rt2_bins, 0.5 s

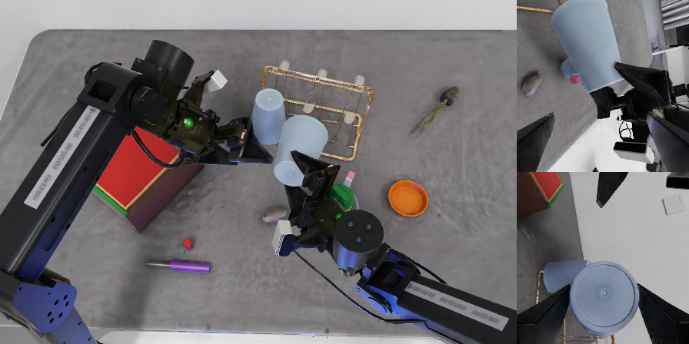R 319 -41 229, 86 49 -15, 27 -19 95, 62. L 310 32 281, -7 -74 -67, -33 -62 71, 90. Camera 1 -6 864, 44 3 -90, 2 -100 -3

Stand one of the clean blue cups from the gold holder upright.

0 109 144 124 94 77 145 199 128 128 128 128 128 128 12
